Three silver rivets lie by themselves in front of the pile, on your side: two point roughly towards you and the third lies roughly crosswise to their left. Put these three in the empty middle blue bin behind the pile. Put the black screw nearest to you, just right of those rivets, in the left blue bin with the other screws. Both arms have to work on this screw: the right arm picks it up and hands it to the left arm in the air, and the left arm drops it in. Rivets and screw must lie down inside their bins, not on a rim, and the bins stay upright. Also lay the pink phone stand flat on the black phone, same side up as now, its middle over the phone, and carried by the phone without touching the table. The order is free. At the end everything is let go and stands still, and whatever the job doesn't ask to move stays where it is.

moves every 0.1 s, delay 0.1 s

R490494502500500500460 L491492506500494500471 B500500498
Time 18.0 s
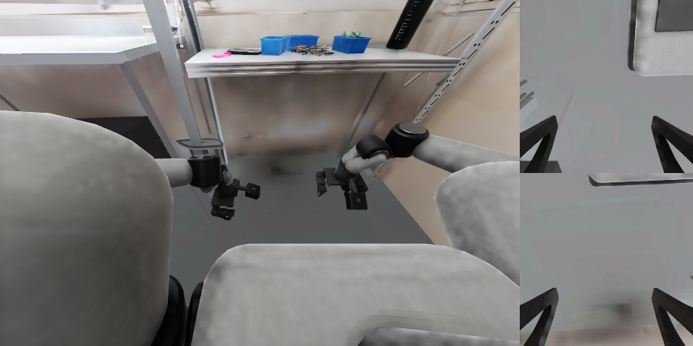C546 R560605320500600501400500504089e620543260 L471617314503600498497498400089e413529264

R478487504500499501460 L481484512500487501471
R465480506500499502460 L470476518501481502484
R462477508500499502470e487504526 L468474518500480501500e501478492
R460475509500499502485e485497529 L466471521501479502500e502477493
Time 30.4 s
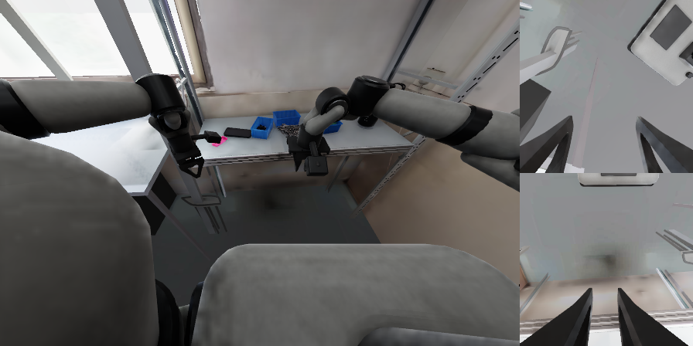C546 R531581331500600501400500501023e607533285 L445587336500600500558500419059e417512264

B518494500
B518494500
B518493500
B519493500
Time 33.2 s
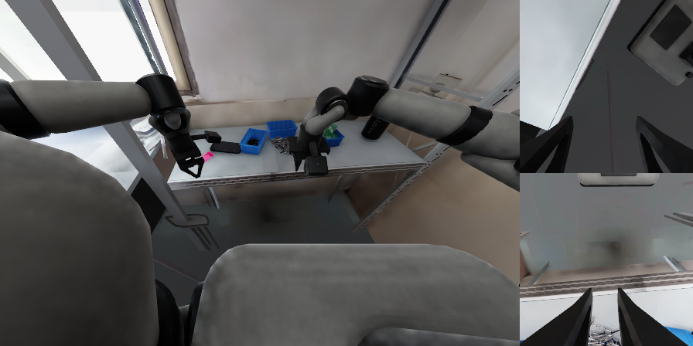C546 R532583331500600501400500501023e608535286 L446590336500600500558500418059e417515265

B519494500
B519493500
B518493500
B518493500
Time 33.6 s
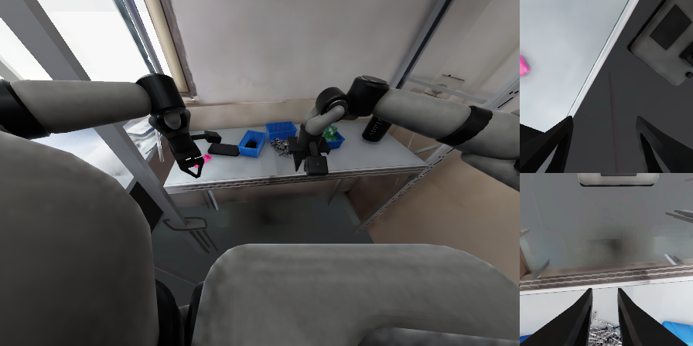C546 R531582328500600501400500501023e607534282 L445588333500600500558500418059e417513261

B518494500
B518494500
B518494500
B518494500
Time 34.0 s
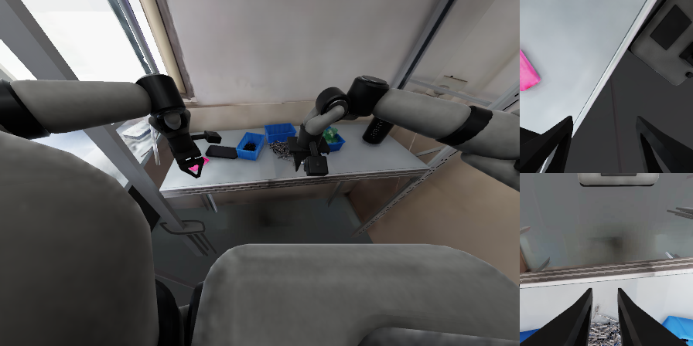C546 R532582331500600501400500500023e608534285 L446588335500600500558500419059e418513263

B518493500
B518493500
B518493500
B519494500
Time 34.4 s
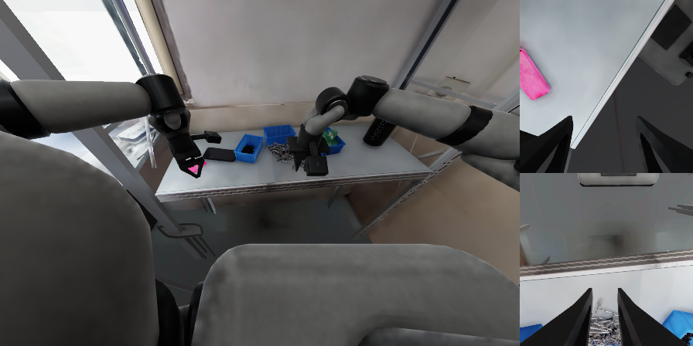C546 R532580331501600501400500502023e608532284 L447587336500600500557500418059e417511265

B519494500
B519494500
B518494500
B518493500
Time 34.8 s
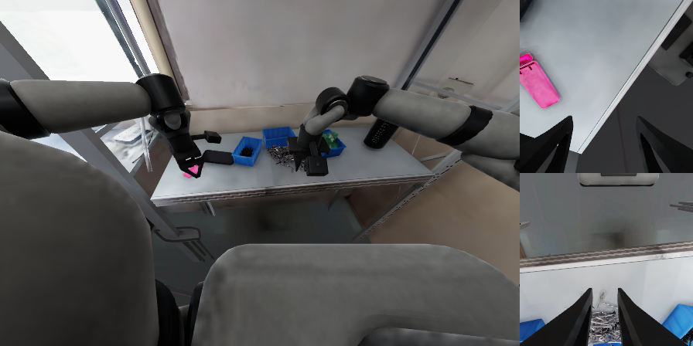C547 R532581330500600501400500500023e609533285 L446587334500600500559500419059e419512262

B518493500
B518493500
B518494500
B518494500
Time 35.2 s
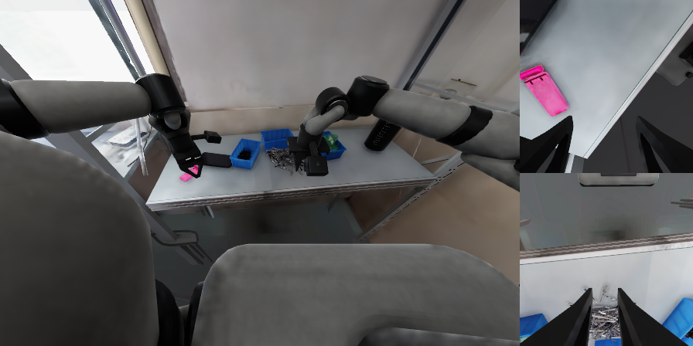C546 R531580331500600501400500501023e607532286 L445586336500600500558500419059e417511264

B518494500
B518494500
B518493500
B518493500
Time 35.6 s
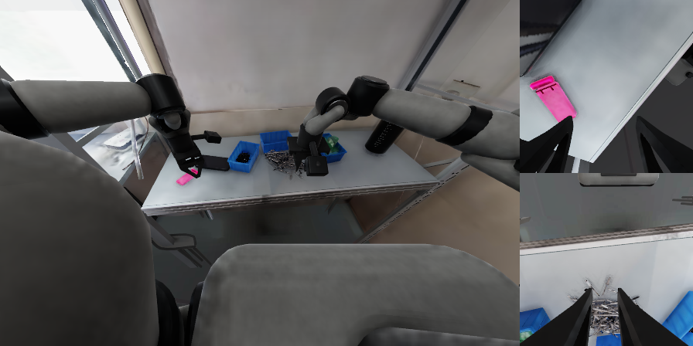C546 R531582331500600501400500501023e607534286 L445589336500600500558500419059e417513264

B518493500
B519494500
B519494500
B519494500
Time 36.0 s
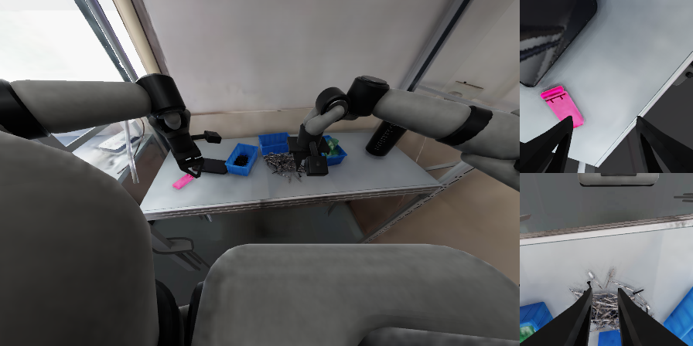C546 R533581331500600501400500501023e609533285 L447587335500600500558500418059e418512264

B518494500
B518493500
B518493500
B518493500
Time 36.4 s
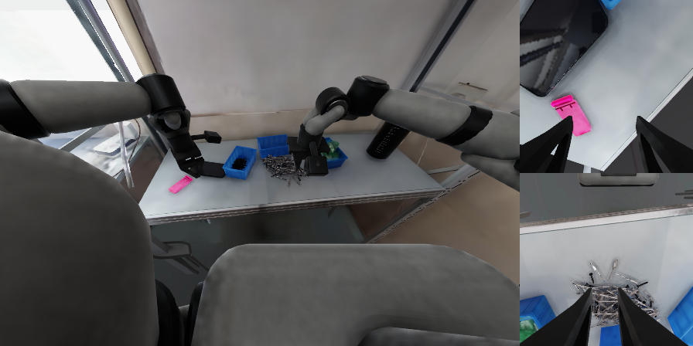C546 R530582331500600501400500500023e607534286 L444588335500600500558500419059e416513263

B518494500
B518494500
B518494500
B518494500
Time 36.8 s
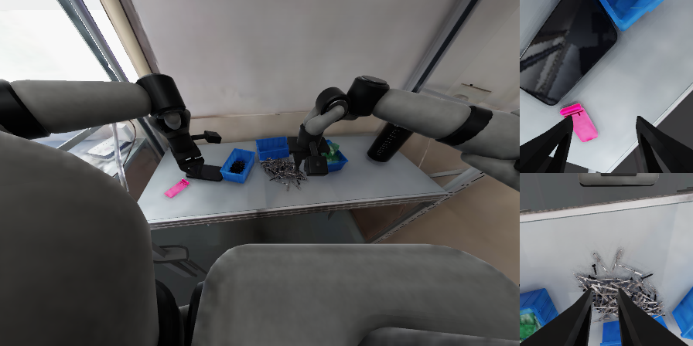C546 R533580330500600501400500501023e608533284 L447587335500600500558500418059e418512264

B514495500
B509496500
B505498500
hold
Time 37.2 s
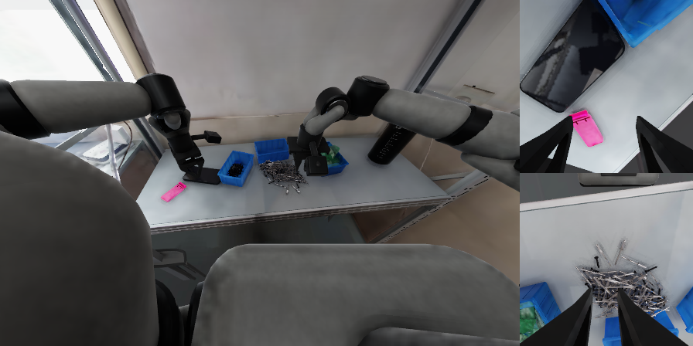C546 R535577332500600501400500501023e611529287 L449584337500600500558500419059e421508265

hold
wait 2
L488503496500494500500
L476506493500489501500
L460511488500482501500
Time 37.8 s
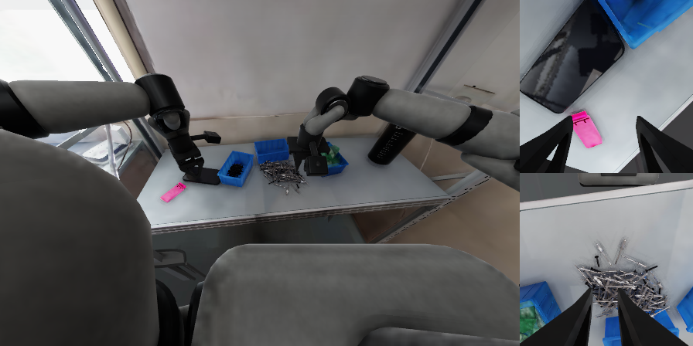C546 R535577332500600501400500501023e611529287 L448584336501600500561499421059e420509264

L452514485500478501500
L451517484500478501500
L457519485499480501500
L474521492500489501500
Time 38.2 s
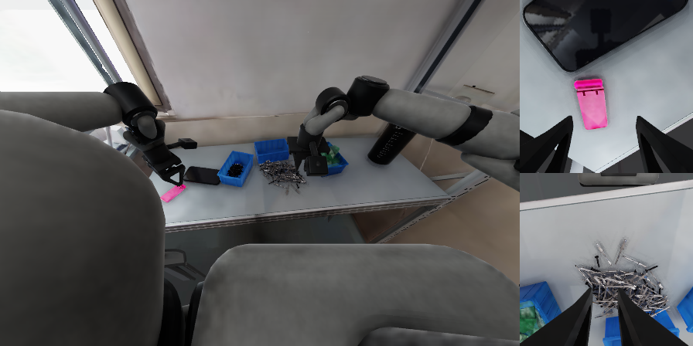C546 R535577332500600501400500501023e611529287 L430590331500600500581500441059e418509259

L489524498500496500500
L499515499
L500507499
hold
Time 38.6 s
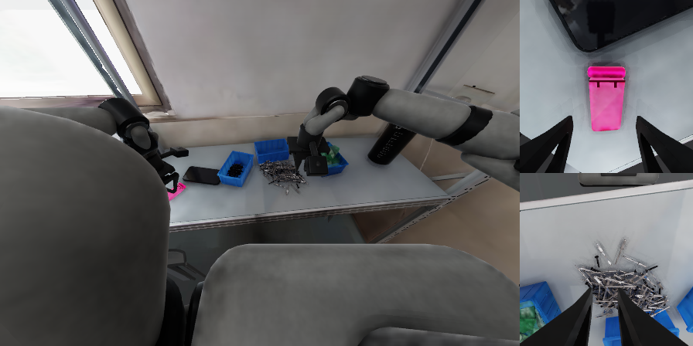C546 R535577332500600501400500501023e611529287 L425597329500600499585500447059e417511259

hold
hold
hold
hold
hold
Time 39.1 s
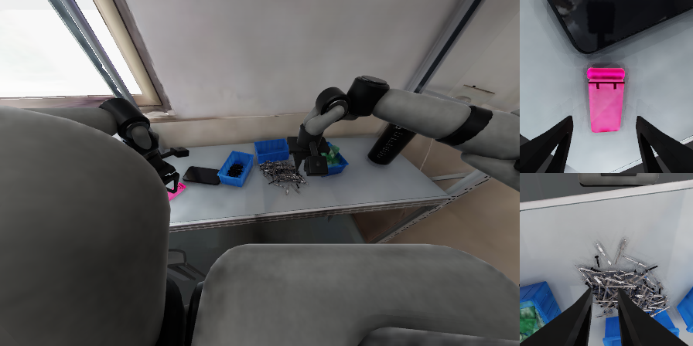C546 R535577332500600501400500501023e611529287 L425597329500600500585500447059e417511259

L501506500
L501513501
L502515500
L502513499
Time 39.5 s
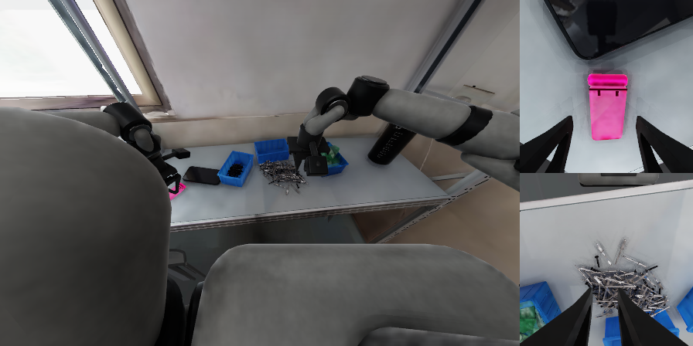C546 R535577332500600501400500501023e611529287 L425600330500600500585500447059e417512260

L501509499
L500508500
L500505499500501500495
L501503498500501500495
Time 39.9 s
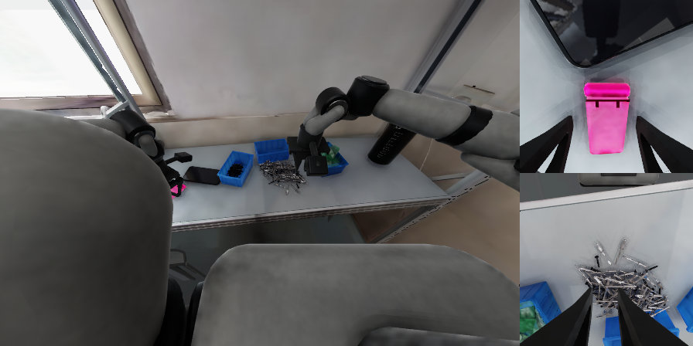C546 R535577332500600501400500501023e611529287 L426603330500600500585500447058e417514261

L500500499500500500490
L499500499500500500490
L500500499500500500490
L500500498499500500490
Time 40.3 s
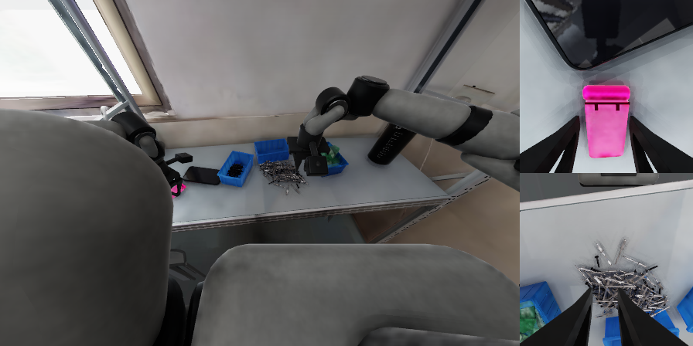C546 R535577332500600501400500501023e611529287 L426604330500600501585500447045e417514261

L500500498499500500490
L500499498500500500490
L500499499500500500490
L501500499499500500495
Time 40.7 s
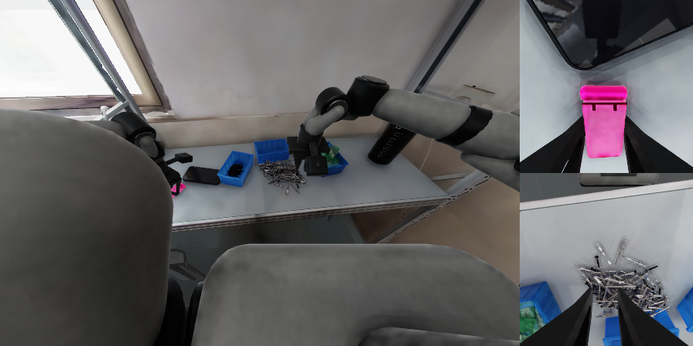C546 R535577332500600501400500501023e611529287 L425604330500600501585501447034e417514261

L500500499499500500495
L499499499500500500495
L499499499500500500505
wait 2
L501486500
L501472500
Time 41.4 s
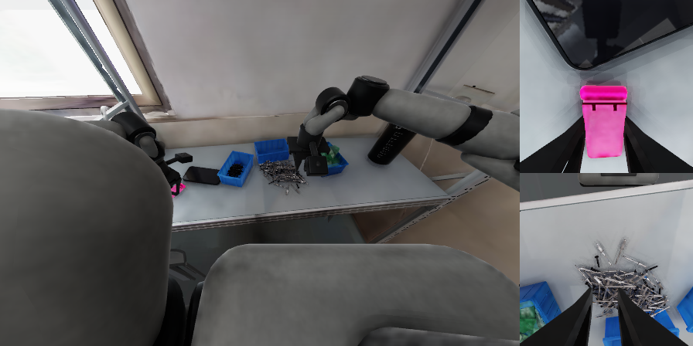C546 R535577332500600501400500501023e611529287 L426604330500600500585500447034e417514261

L507468510501512501500
L511470521503524501500
L521482525502532500500
L525491525501535500500
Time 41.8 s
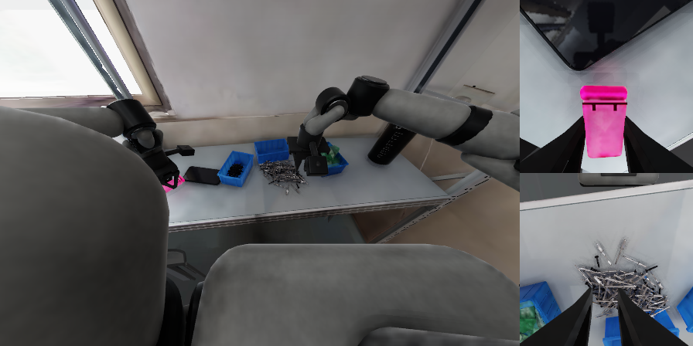C546 R535577332500600501400500501023e611529287 L428595333499600499571500430034e418511260

L528495526500537499500
L527493526501537499500
L524492527501536500500
L521493526501535500500
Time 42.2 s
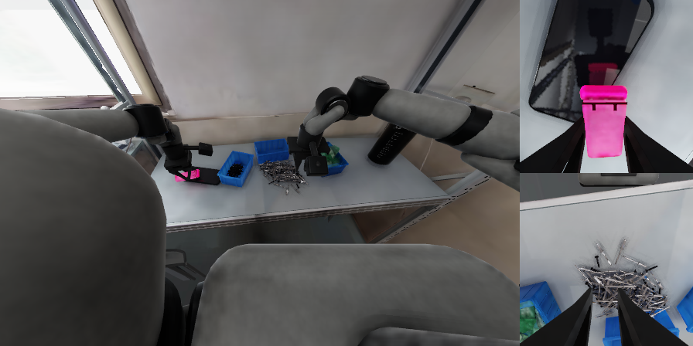C546 R535577332500600501400500501023e611529287 L439594342500600499525499403034e418512263

L519499523501530500500
L516504520501524500500
L508513509500513500500
L503514503500503500500
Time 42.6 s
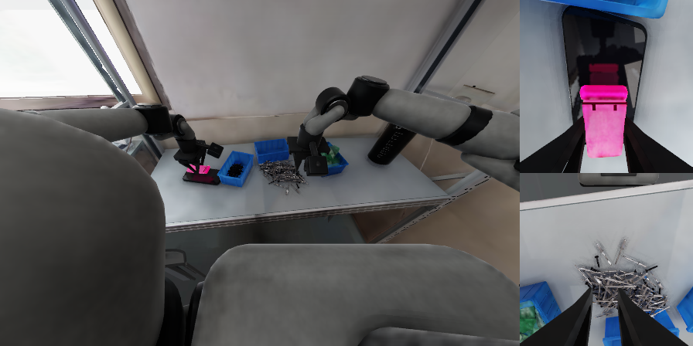C546 R535577332500600501400500501023e611529287 L446595350500600500486500401034e419515268

L500511503
L500509505
L500505504502500500521
L499500504502500500521
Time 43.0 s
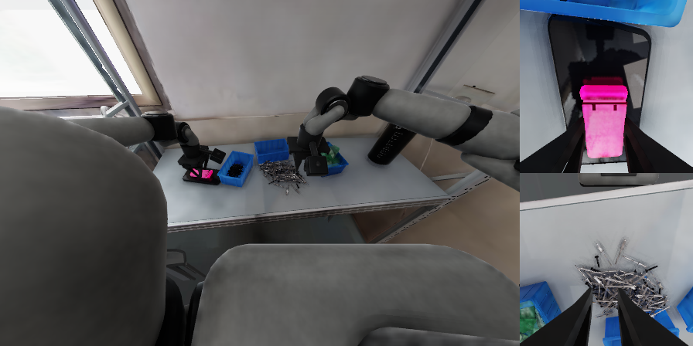C546 R535577332500600501400500501023e611529287 L446600350500600498484498401037e419518270

L499497504502500500514
L499497504
L499497504
L499497504
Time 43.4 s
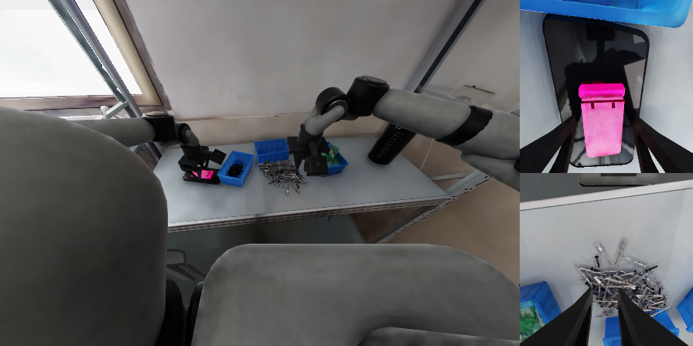C546 R535577332500600501400500501023e611529287 L446601350500600499484499401054e419518270

L499498503
L499498502
L499498501
L500499501
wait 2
R492511498500510500500 L499489501
R484522495500520500500 L500480500
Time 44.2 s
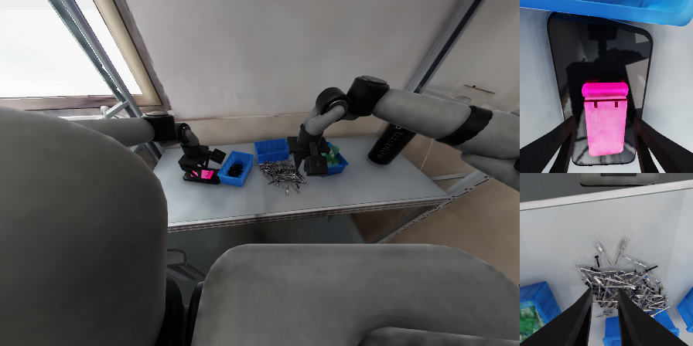C546 R535578333501600501400501504023e611530287 L446600351500600500484500401054e419518269

R481532492500521501500e495501502 L501468500
R481536494500520501500e493500505 L501460499
R490526500501511500500 L503464499
R494517503 L503473498
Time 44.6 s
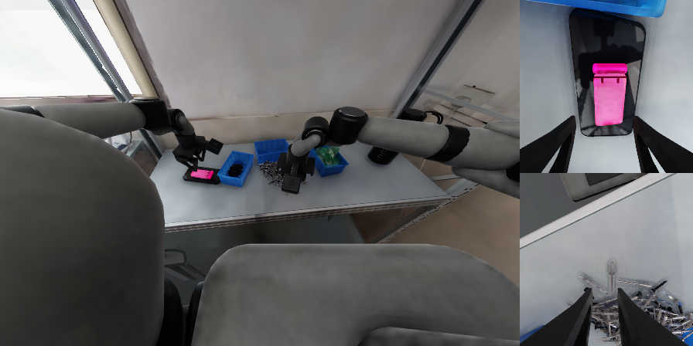C546 R529592329501600499405502531023e610531287 L445590352499600501485501401054e419514268

R499513503 L503487496
R499512499e496487502 L503494497
R498510499e495483502 L503497496
R499504503 L503497496
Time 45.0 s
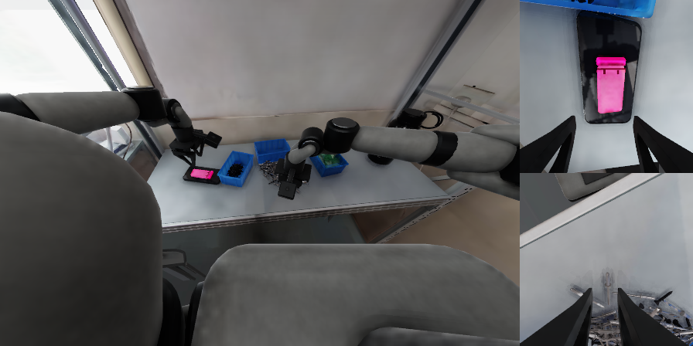C546 R529598329501600499406501533023e608531288 L445585352499600502485502401054e419512266

R497499504 L503497496
R498499502 L504498496
R498499502 L502498498
R498499502 L501498499
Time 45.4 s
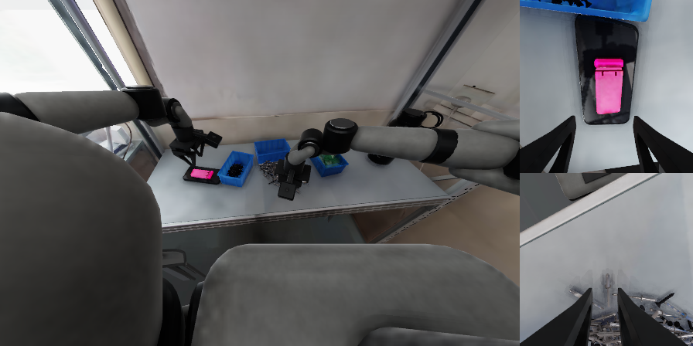C546 R528599330501600500406501533023e608529288 L446585351500600501485501401054e419512266

R498499502
R499499502
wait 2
R499506501501497500500
R500512501501494500500
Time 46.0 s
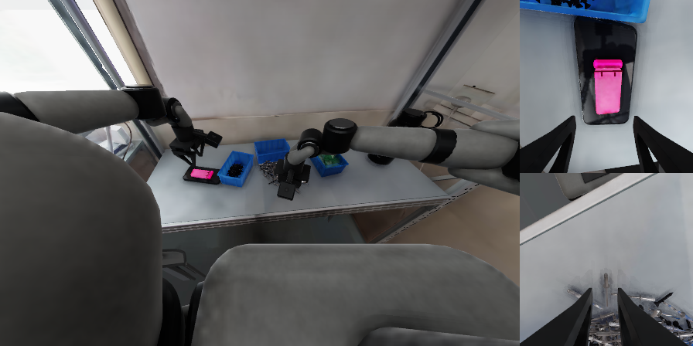C546 R528599330500600501405500532023e608530289 L446585351500600501484501401054e419512266

R500513500500496500500
R500512497
R499507498e496494502
R500505498e496492502
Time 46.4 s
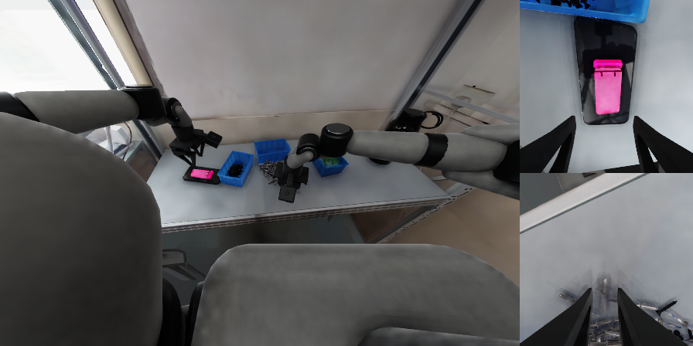C546 R528603331500600502404500528023e607531289 L446585351500600501484501401054e419512266

R501502500
R500503499
R500503498
R500502498
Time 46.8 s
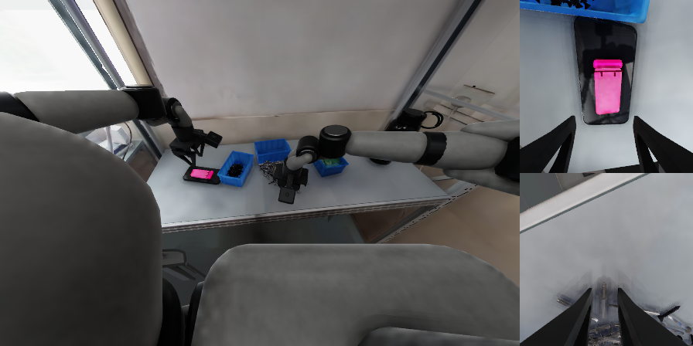C546 R528604331500600502404500527023e606530290 L446585351500600501484501401054e419512266

R500502498
R500502498
R500502498
R500502498
R500502498
R500502498
R500502498
R500502498
R500502498
R500502498
R500502498
R500499498
R501498498
R501498498499500500495
R501498499499500500495
R500498499499500500492
R500498500500500500492
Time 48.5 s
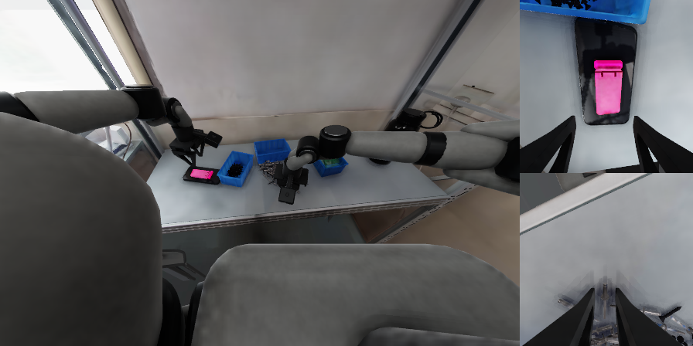C546 R528604331500600502404500528018e606530290 L446585351500600501484501401054e419512266

R500498499500500500492
R500498499500500500495
R500498499500500500495
R500498500500500500495
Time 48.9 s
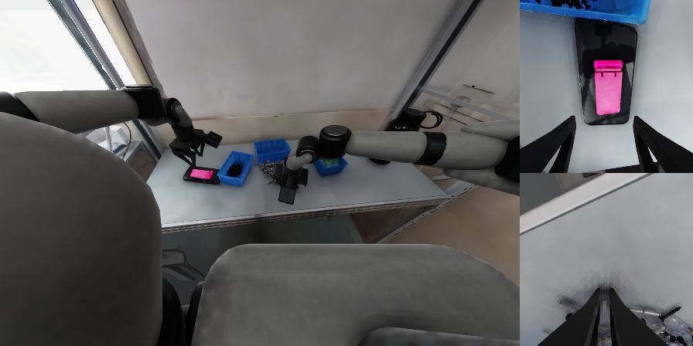C546 R528604331500600502404500528007e606530290 L446585351500600501484501401054e419512266

R500498500500500499495
R500498500500500499495
R500498500500500500495
R501499500500500500506
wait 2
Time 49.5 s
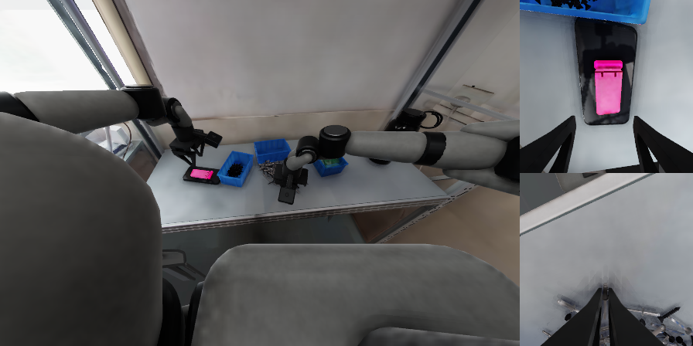C546 R528604331500600502404500527006e606530290 L446585351500600501484501401054e419512266

hold
R500483500
R500466500
R498456518501504500500
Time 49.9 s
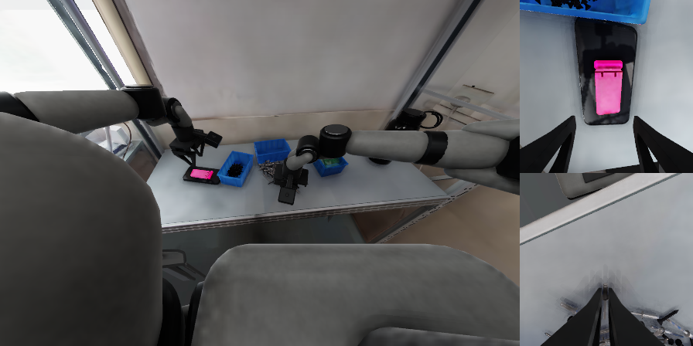C546 R527601329500600499404500528006e606529290 L446585351500600501484501401054e419512266

R497455535502507500500
R495472549501511499500
R491485555501513499500e473494523
R489490558500514500500e468495525
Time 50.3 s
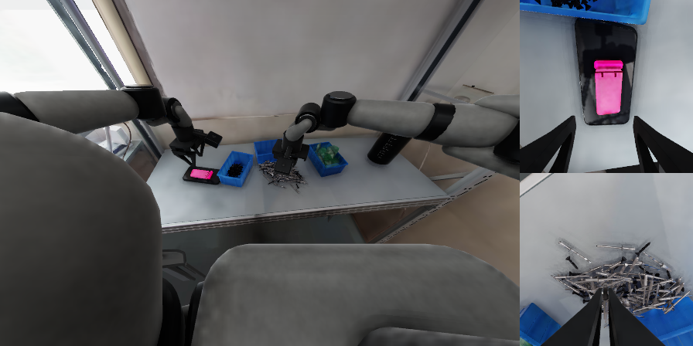C546 R527587344501600500408501539006e602524294 L446585351500600501484501401054e419512266

R488488557501513500500
R486488557501513501500
R487489558501514501500
R489503550500512500500e457500520
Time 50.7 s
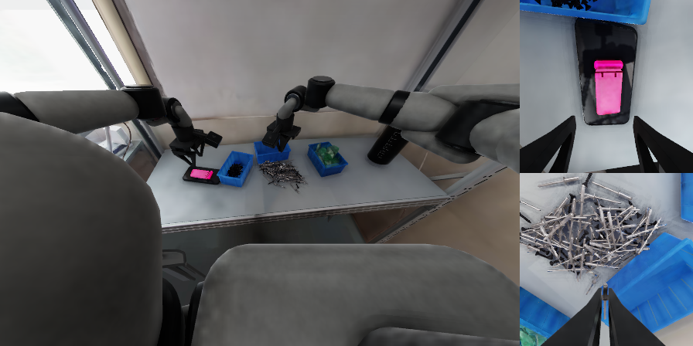C546 R523583369500600500418500557006e588525303 L446585351500600501484501401054e419512266

R489516541500510500500e456501516
R491529522501504500500
R492535506
R496533499
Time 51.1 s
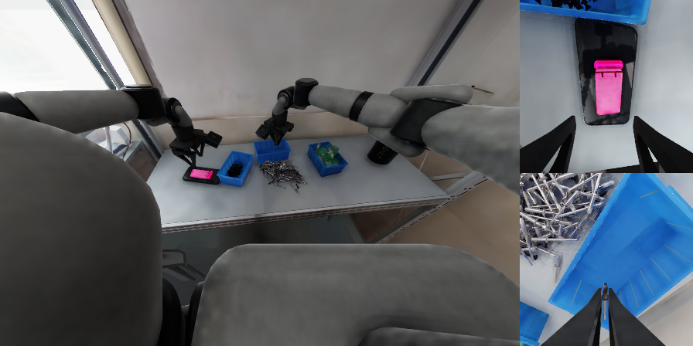C546 R521590383500600501426500567006e575527309 L446585351500600501484501401054e419512266

R502530499
R500514501500499500514e495501501
R499504501500499500506e495496501
R498497502
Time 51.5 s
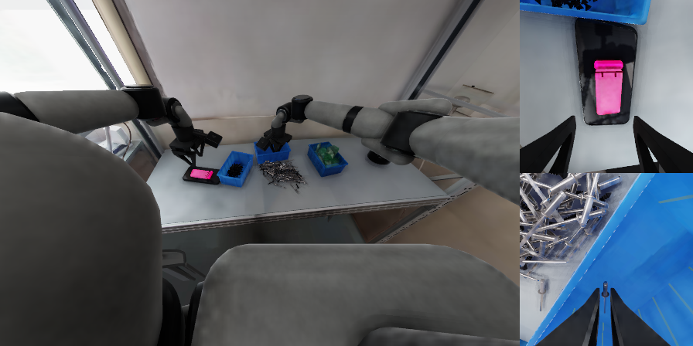C546 R521601382501600499426501567012e574532310 L446585351500600501484501401054e419512266

R497496502
R498498501
R499498501
hold
